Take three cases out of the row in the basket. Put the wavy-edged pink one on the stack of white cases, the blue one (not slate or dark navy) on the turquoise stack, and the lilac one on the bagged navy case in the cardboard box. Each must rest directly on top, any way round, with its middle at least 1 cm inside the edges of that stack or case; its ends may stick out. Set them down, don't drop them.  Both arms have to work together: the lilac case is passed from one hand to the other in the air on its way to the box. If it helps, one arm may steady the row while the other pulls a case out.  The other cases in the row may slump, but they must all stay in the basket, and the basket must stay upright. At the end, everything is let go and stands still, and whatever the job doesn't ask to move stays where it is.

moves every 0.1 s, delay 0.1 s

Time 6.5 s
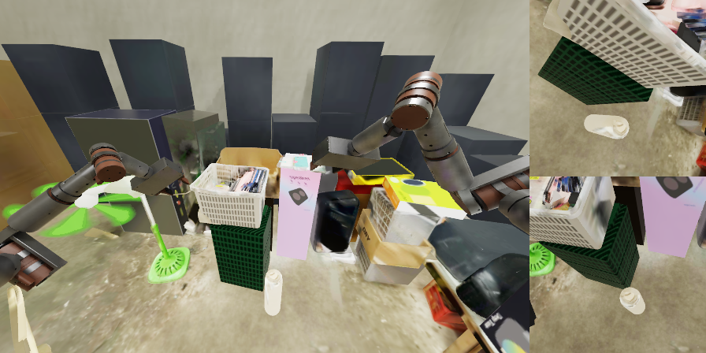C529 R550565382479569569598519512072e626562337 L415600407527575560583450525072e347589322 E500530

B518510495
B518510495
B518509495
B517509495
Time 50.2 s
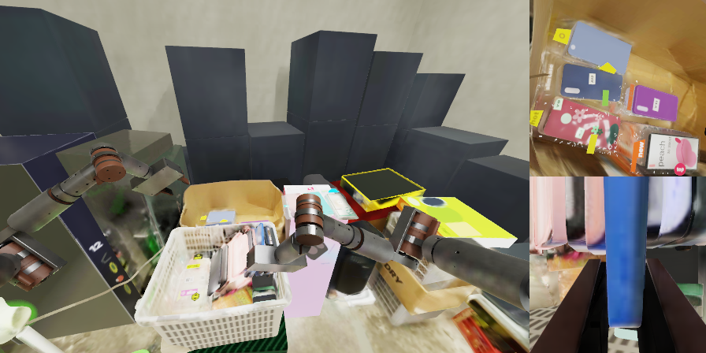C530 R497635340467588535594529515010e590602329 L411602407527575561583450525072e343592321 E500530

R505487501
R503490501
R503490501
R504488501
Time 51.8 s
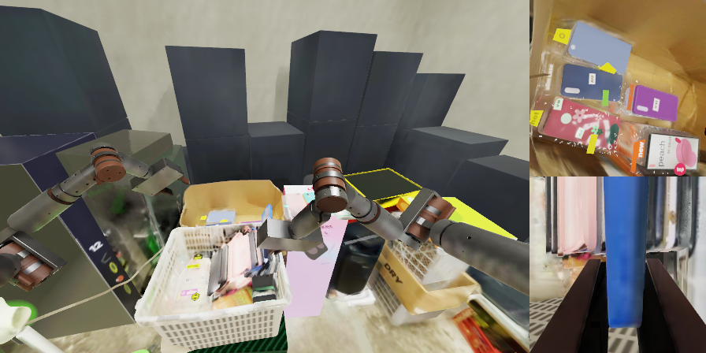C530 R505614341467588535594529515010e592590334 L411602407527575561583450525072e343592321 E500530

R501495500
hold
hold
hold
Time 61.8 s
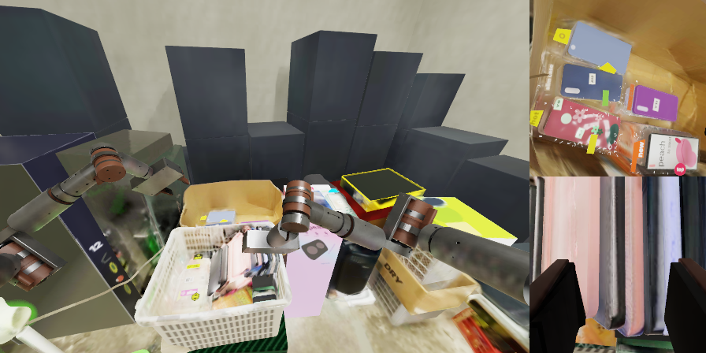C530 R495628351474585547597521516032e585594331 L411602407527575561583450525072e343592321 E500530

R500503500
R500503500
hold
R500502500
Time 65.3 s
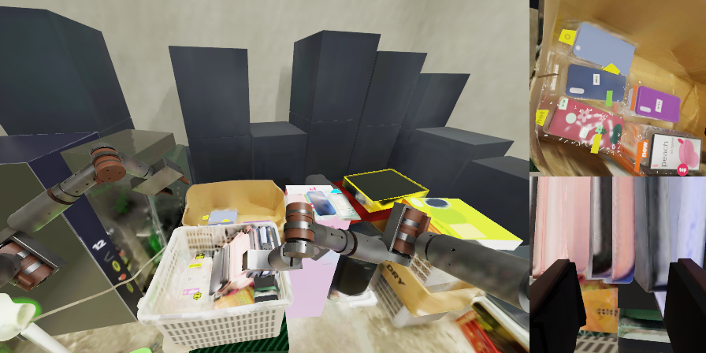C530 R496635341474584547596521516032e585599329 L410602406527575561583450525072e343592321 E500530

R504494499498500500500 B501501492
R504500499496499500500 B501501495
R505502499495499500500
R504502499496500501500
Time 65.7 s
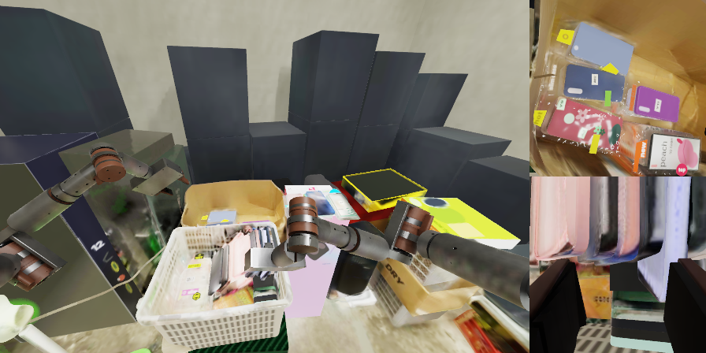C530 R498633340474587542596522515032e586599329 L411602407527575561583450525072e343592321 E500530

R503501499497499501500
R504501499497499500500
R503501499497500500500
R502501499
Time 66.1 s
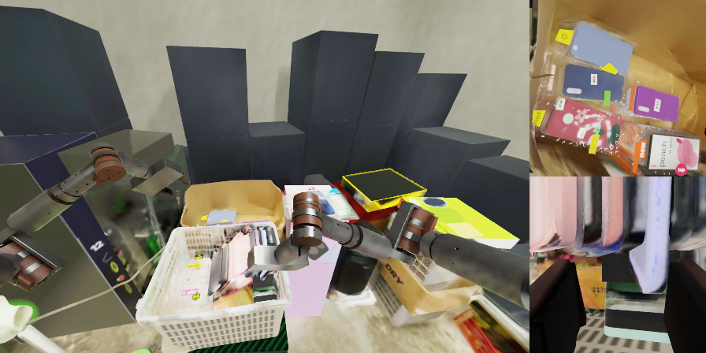C530 R499634340473588538596523515032e588599330 L411602407527575561583450525072e343592321 E500530

R503501499498499500500
R503501499497499500500
R502501500
R502501499498500500500
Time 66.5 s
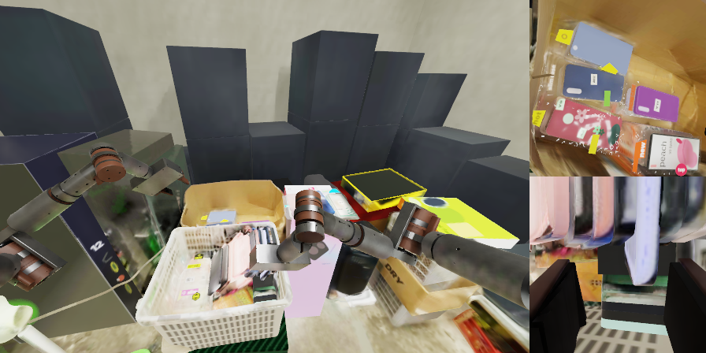C530 R500634339473589535596524515032e590600330 L411602407527575561583450525072e343592321 E500530

R502501499497499501500
R503501500497499501500
R503501499
R502501499498500500500
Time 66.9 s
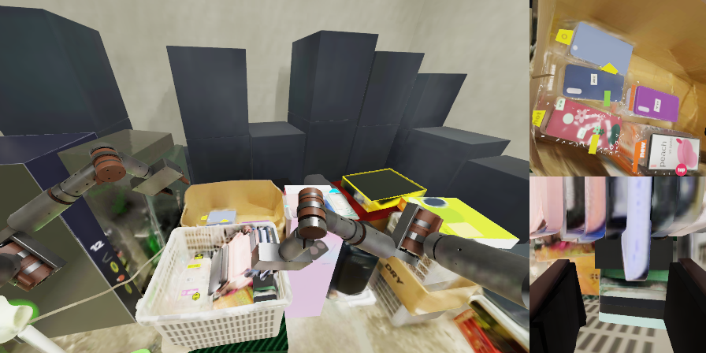C530 R501635339471591532596525515031e591600330 L411602407527575561583450525072e343592321 E500530

R502501499497500500500
R503500499
hold
hold
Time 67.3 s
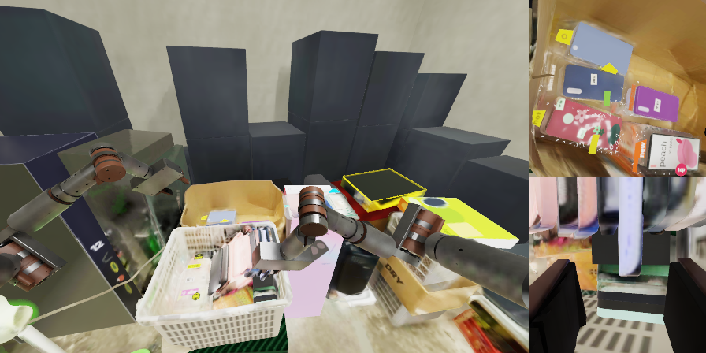C530 R502635339471591529596526514031e592601330 L411602407527575561583450525072e343592321 E500530

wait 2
R499504502
R498508503499499500500
R498509503
R498509503
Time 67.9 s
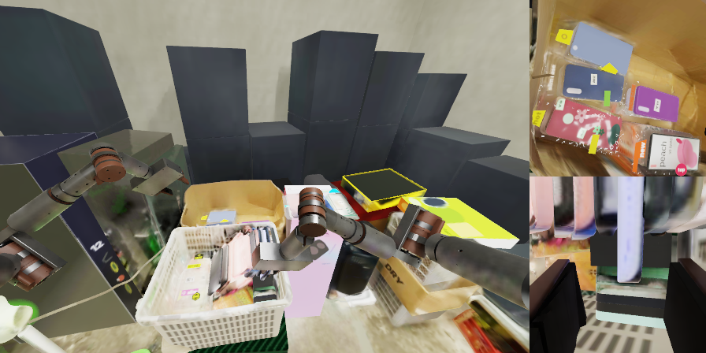C530 R501637339471592528595526515031e592602329 L411602407527575561583450525072e343592321 E500530

R498509502
R498509502
R499508502
R499507502
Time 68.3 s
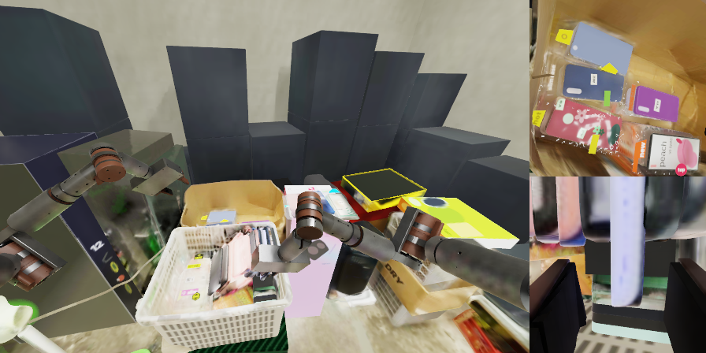C530 R501641340471592528595526515031e593603329 L411602407527575561583450525072e343592321 E500530

R499504501500499500494
R500501500500500500494
R500500500500500500488
R500500500500500500488
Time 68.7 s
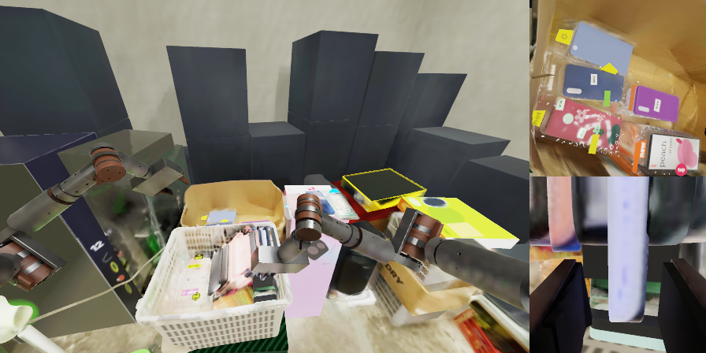C530 R500642341471591528595526515020e593604328 L411602407527575561583450525072e343592321 E500530

R500500500500500500489
R500500500500500500491
R500500500500500500494
R500500500500500500494
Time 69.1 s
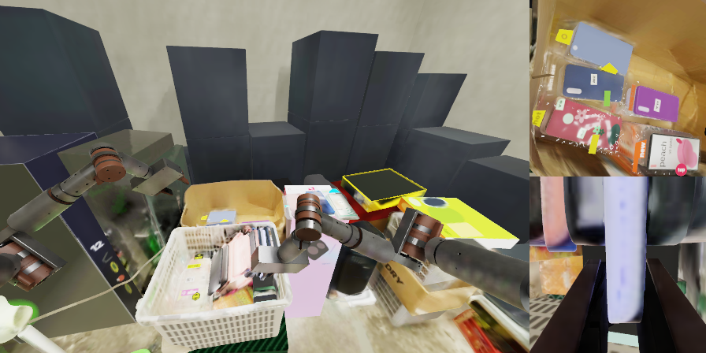C530 R500642341471591528595526515010e593604328 L411602407527575561583450525072e343592321 E500530

R500500500500500500495
R500500500500500500495
R502494500500500500504
R503489500
R502493501
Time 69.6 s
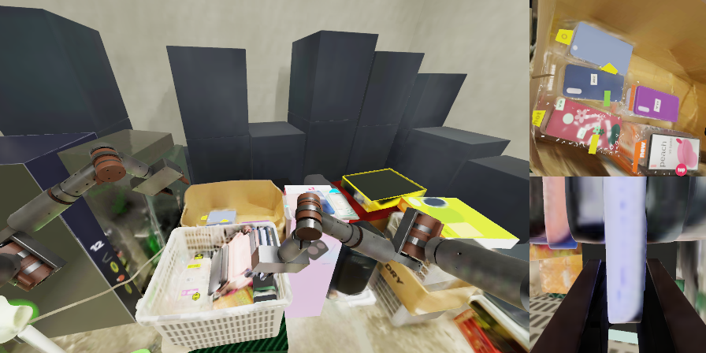C530 R501640341471592528595526515010e593603329 L411602407527575561583450525072e343592321 E500530

R502492501
R503488501
R504486502
R504487501
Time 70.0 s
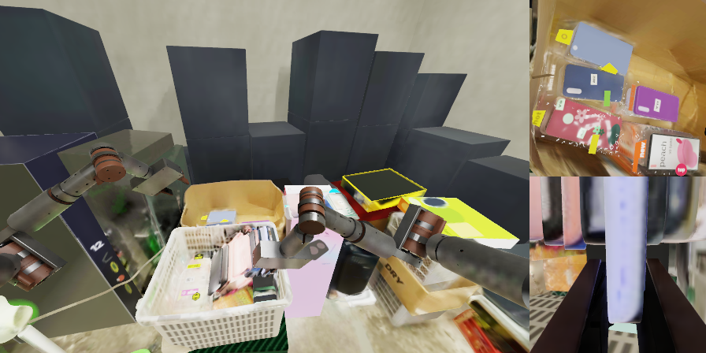C530 R502636341471592528595526515010e593601330 L411602407527575561583450525072e343592321 E500530

R503487501
R502491501
R503491501
R504489501
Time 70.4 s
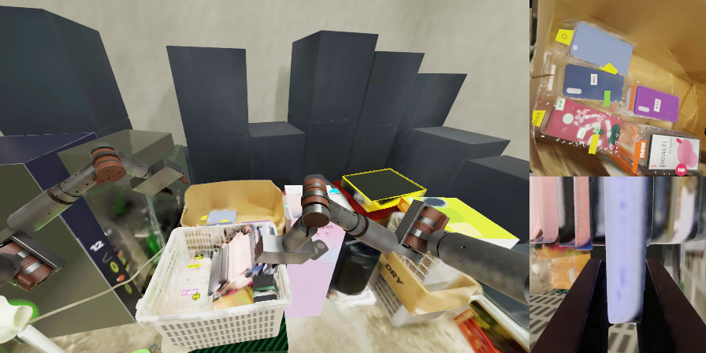C530 R504631341471592527595526515010e593598331 L411602407527575561583450525072e343592321 E500530

R504487501
R504486501
R503487501
R502492501
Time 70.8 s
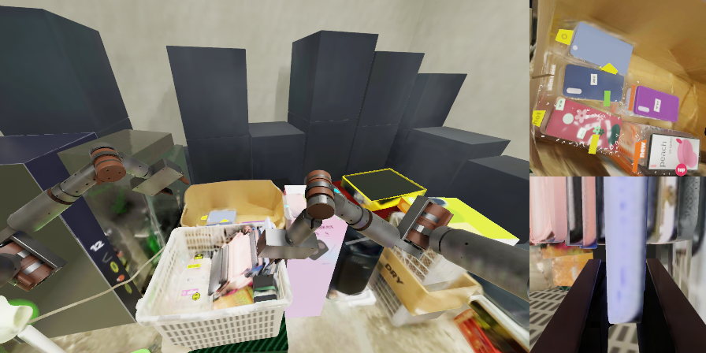C530 R505625342471592528595526515010e594595332 L411602407527575561583450525072e343592321 E500530

R502491501
R504488500
R504487501
R504487501
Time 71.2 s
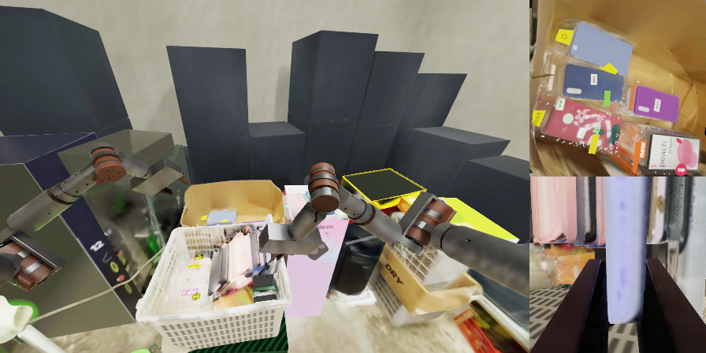C530 R507621342471592528595526515010e594592333 L411602407527575561583450525072e343592321 E500530

R504486501
R502491501
R500497501
hold
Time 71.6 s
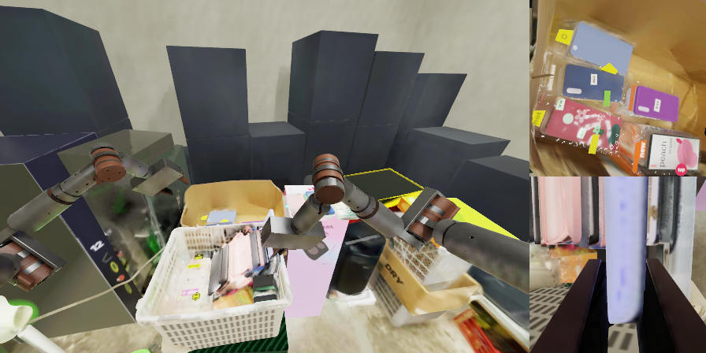C530 R508617342471592528595526515010e594590334 L411602407527575561583450525072e344592321 E500530

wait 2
L506501499499499499500e504502502
L523501496497498496500e516505508
L545500491494498492500e532508515
L564498485492497490500e548509520
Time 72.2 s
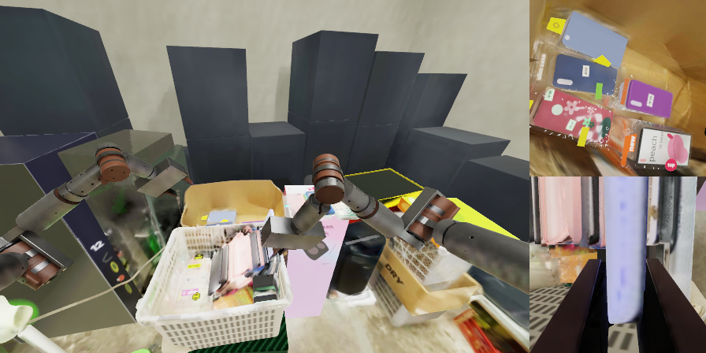C530 R508617342471592528595526515010e594590334 L421603404530576557579446530072e352593325 E500530

L579494478490496489500e562507523
L589488471489497489500e572502522
L593482462489497490500e579497518
L591476455490497492500e581492512
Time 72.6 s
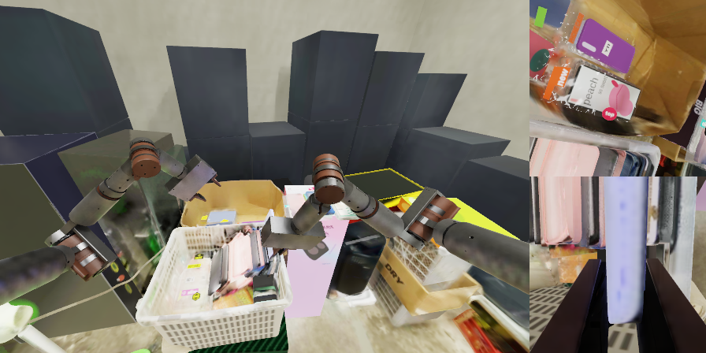C530 R508617342471592528595526515010e594590334 L457598392539580546566441546072e379594333 E500530

L585473452492498494500e578487506
L574473451493498495500e570484500
L559475455494498496500e559485496
L543480464496499497500e545487494
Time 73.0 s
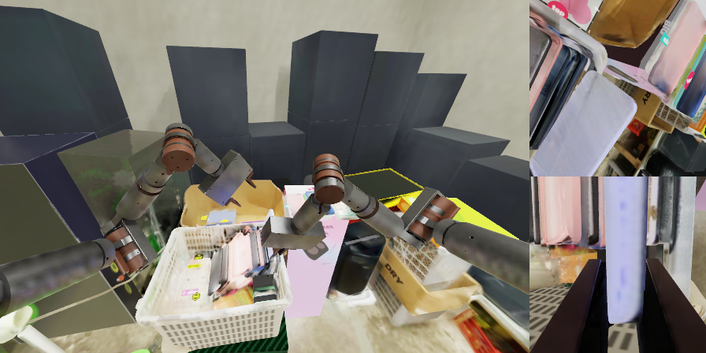C530 R508617342471592528595526515010e594590334 L488588372543582539559442556072e408590335 E500530

L525488477e526492496
L509496492e509497498
L502499499
hold
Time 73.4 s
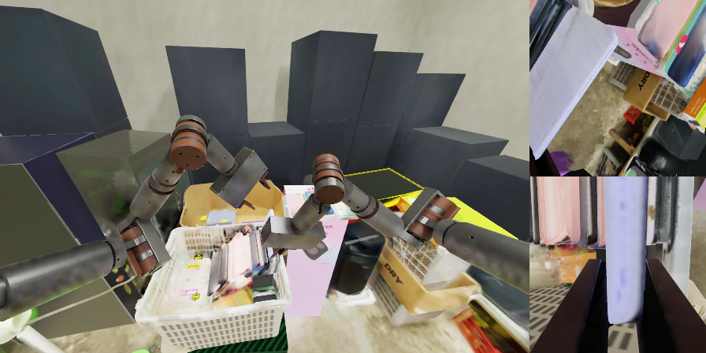C530 R508617342471592528595526515010e594589334 L495585366544581538559442557072e417587334 E500530

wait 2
R500499500503497498500e499495501
R498495502509489492500e494479505
R499489505516480483500e488458507
R503483512521475476500e484441507
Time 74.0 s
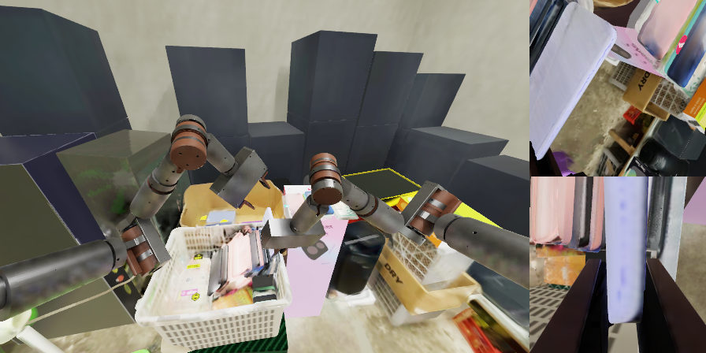C530 R508615344478591536594509534010e592580335 L495585366544581538559442557072e417587334 E500530

R508477520524475471500e483432503
R514471527526477469500e483429497
R516467530524481470500e486434493
R516470527518488475500e489447490
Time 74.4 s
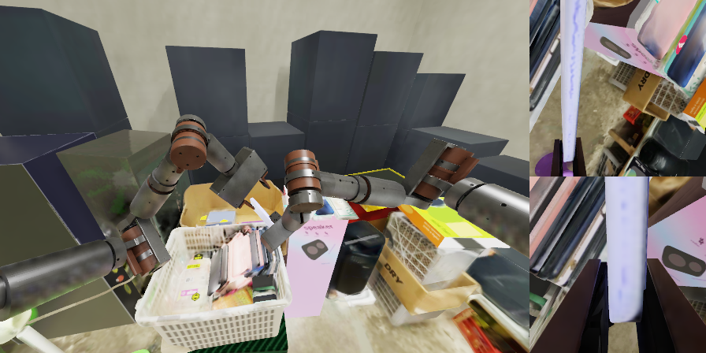C530 R514604354500578562568454557010e586555336 L495585366544581538559442557072e417587334 E500530

R510479517511494485500e494468493
R504490507505498495500e498488497
R501498502
hold
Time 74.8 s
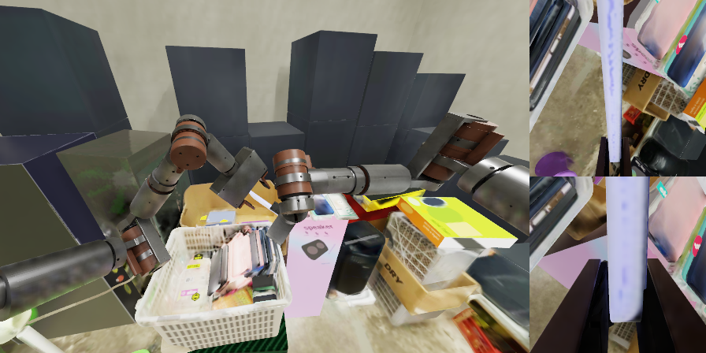C530 R516599358507571570558440555010e584544334 L495585366544581538559442557072e417587334 E500530

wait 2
L502504501500500500495
L503507503499500500495
L503507503499500499493
L503506502500500499493
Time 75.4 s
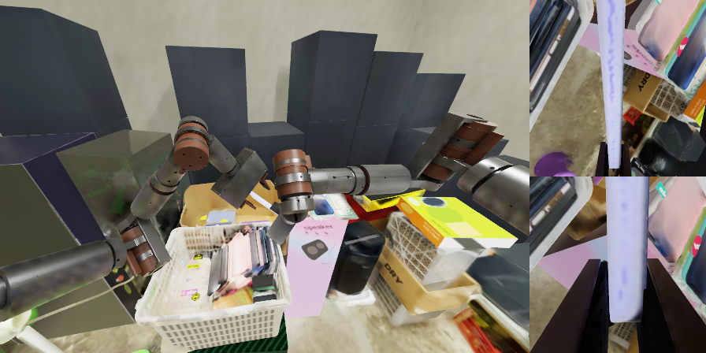C530 R516599358507571570558440555010e584544334 L496586367544581537558442557064e417588333 E500530

L503506502500500500493
L503506502499501500493
L502505502499501499493
L502504502500500499493
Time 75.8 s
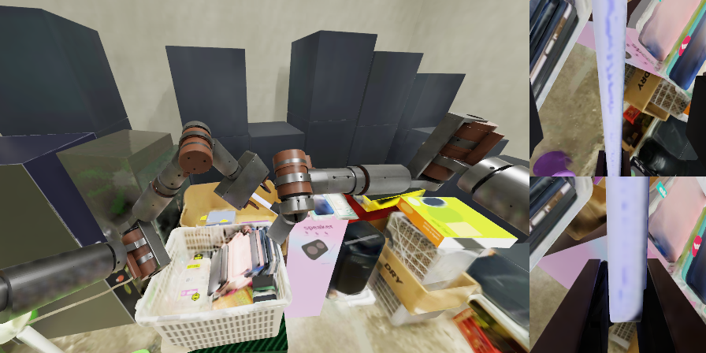C530 R516599358507571570558440555010e584544334 L497588368546581536558442557053e416589333 E500530

L502504501500500500493e495498502
L502504501500500500493e494497502
L501504502500500500493
L501503501500500500493
